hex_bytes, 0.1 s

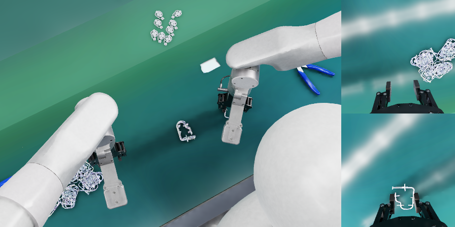R 166 1208 490, 0 100 0, -99 0 14, 33. L -148 1120 325, 0 100 0, -95 0 -31, 42. Camera 1221, 0 93 37, 100 0 0

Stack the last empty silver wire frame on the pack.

8067FD7AD80080080097A800800800800800800647
